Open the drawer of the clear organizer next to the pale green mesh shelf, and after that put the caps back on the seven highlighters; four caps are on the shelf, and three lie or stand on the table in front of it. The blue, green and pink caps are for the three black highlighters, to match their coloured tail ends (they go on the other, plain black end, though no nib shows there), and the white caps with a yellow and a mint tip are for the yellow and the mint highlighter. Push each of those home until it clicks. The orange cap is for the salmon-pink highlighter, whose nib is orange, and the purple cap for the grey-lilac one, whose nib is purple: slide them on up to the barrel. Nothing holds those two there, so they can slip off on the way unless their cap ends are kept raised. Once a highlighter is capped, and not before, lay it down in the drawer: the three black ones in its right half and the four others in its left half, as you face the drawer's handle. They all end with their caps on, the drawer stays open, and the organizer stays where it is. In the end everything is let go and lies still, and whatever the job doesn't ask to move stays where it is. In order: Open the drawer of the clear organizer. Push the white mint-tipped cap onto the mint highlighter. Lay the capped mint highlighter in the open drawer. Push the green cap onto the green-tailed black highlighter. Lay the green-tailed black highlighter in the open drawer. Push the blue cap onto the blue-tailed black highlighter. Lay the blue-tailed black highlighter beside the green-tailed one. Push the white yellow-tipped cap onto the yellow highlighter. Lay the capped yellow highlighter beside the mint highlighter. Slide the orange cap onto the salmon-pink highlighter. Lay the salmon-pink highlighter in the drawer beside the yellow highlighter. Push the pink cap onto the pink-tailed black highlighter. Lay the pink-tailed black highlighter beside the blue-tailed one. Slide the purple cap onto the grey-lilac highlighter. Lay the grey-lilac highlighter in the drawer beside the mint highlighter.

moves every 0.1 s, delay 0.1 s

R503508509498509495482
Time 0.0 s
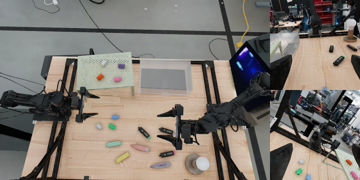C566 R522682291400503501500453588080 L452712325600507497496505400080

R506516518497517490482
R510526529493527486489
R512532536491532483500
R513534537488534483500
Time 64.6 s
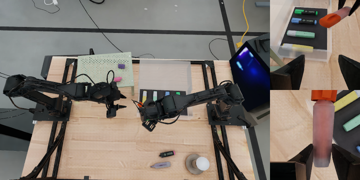C566 R521721316480596519567500574024 L484715333580559505508498400045

R495526537493534496490 L462488561502481493500
R497541519491531497490 L466489556502482494500
R499546506491527498490 L474493541502487496500
R500543502492525499490 L482493529501491497500
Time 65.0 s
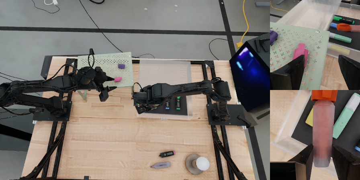C566 R519732330493598516593501536024 L470710357581552529534498406045

R500537500494522499490 L491497513501496498500
R500534499495519499490 L497499504
R500528500496516500490
R500524500497514500490
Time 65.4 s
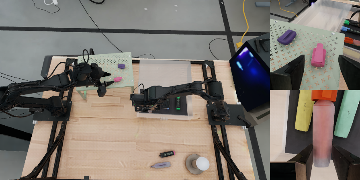C566 R519746330498600509600501507024 L467709362580549533539498408045

R500518500499511500490
R500514500500509500490
R500508500500505500490
R500503500
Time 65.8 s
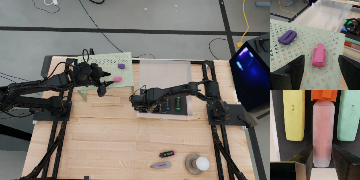C566 R519753330499600508600502493024 L467709362580549533539498408045

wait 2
R500501501499500500490
R499501501498500501490
R499501502
R500501503
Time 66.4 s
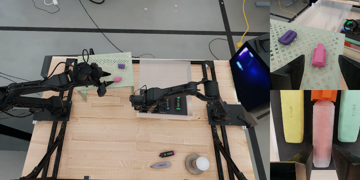C566 R519754330499600507600502491024 L467709362580549533539498408045

R500500504
R500500503
R500500503
R500500503
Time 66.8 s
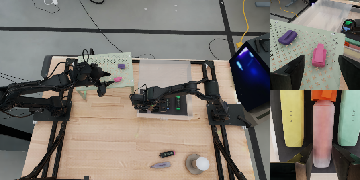C566 R519754331499600507600502491024 L467709362580549533539498408045

R500500502
hold
hold
hold
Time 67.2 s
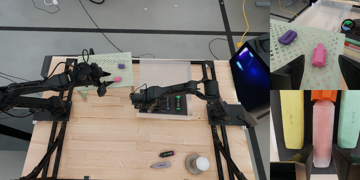C566 R519754332499600507600502491024 L467709362580549533539498408045

R500501501
R500502501
R500502501
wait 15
R500500500
R501499501499500500490
R500498502
R500499504
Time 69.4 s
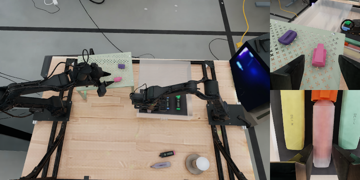C566 R519754332498600506600502492024 L467709362580549533539498408045

R500499504
R501500504
R500500503
hold
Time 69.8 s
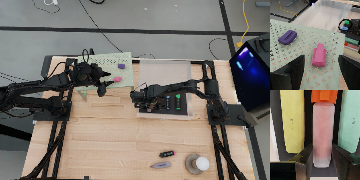C566 R519754334498600505600502492024 L467709362580549533539498408045

hold
hold
R500499500500500500514 L506509503499506500500
R500499500500500500508 L512517506500512500500
R500482499500490500506 L514521506500513500500
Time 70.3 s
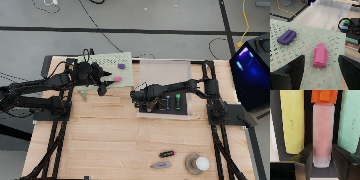C566 R519754334498600505600502492029 L468711363582549529535497406045

R500464498499481499500 L513519504500510500500
R501443497500471499514 L510515503499504500494
R502432494500465500514 L507512502500501500494
R509441475500462500509 L503507501500500500460
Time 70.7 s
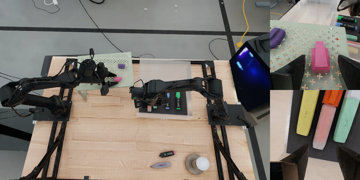C566 R519738333498600504598502521040 L473718364585549520524497403042

R517456457500461499500 L501503500500500501460
R522487442500461499500 L500500500500500501472
R524508437500462499500 L500500500500500500475
R525521436500462499500 L503491486500505501476
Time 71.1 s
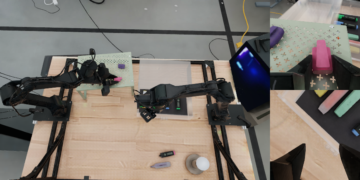C566 R527725315497600502573501569045 L474719365585550520524497403025

R525522435500462500500 L505482472499510503476
R525521436500462500500 L509483450499516504490
R525522436500462500500 L510490435499520504490
R523520440500465500500 L511498426500522505490
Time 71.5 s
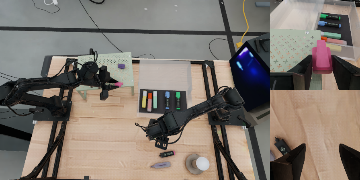C566 R537734289497600500528500596045 L476714351584553505509497400025

R522519446501467499500 L511499427501521505490
R516513460501476500500 L511501432501519505490
R511510471500483500500 L510503439501517505490
R504505486500492500500 L507503456500513503490
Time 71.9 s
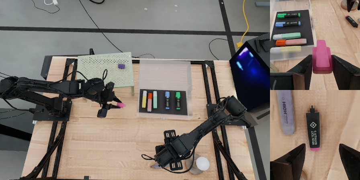C566 R545741270498600500487500599045 L480713323579559483480498402025

R501501495 L505503469500509502490
L503501486500504501490
L501500495
hold
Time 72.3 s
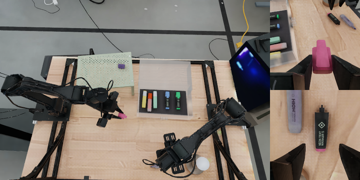C566 R546742268498600500483500598045 L481714312575561474469497405025

hold
hold
R503513502
R506527503
R507532503
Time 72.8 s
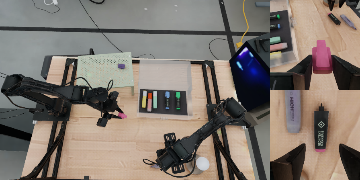C566 R546743268498600500483500598045 L482714312575561474469497405025

R505528501
R503522500500500500495
R502517500500500500495
R500508500499500500460
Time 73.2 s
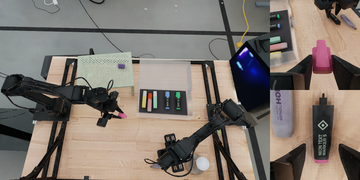C566 R549755269498600500483500599043 L481714312575561474470497405025

R500503500500500500460
R501500500500499500472
R501500500500500500477
R500500500500500500477
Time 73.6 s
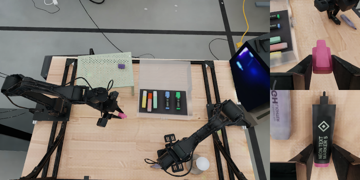C566 R549756269498600499483500599024 L482714312575561474470497405025

R500500500500500500477
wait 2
R495485506500505501490
R490470512499510503490
R477458525499516505490
R470455537500519505490
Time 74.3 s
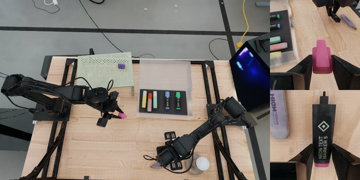C566 R546749272495600499492500600024 L482714312575561474470497405025

R465457541500520506490 L513506495
R466461541500519506490 L525513491
R471470536501516504490 L531514489
R474475531501514504490 L530514490
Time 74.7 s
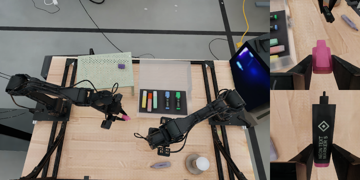C566 R532733288488599502518500598024 L487718310575561474469497405025

R482483521501509503490 L524511493
R487488515500507502490 L517507494
R494494508500503501490 L508503497
R498498503 L503500499
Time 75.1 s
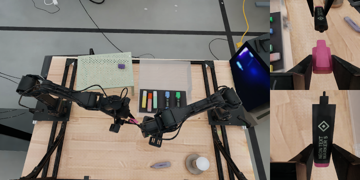C566 R525727296485599505530500595024 L496722307575561474469497405025

hold
hold
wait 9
L506502499
L512503497500499500490
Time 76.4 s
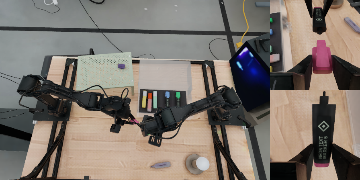C566 R525727296484599505531501595024 L496722306575561474469497405025

L516502495
L516502494
L516502494
L516503495
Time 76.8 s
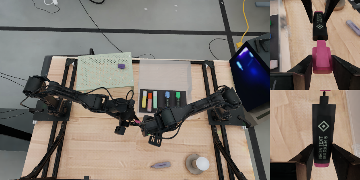C566 R525727297484599505531500595024 L502723304575561475470497405025

L516502495
L516502495
L514502496
R498499501 L513501496
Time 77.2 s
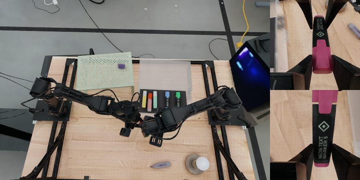C566 R526727296487599504530500595024 L508725303574562475470497405025

R497498501 L508501498
R495497501 L504499499
R493497501 L496497501
R494497502 L490496503
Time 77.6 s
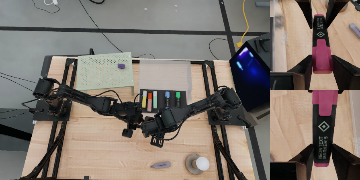C566 R528728295490599503530500595024 L510726302574563475470497405025

R494497502 L489496503
R496499501 L491497503
L496498501
hold
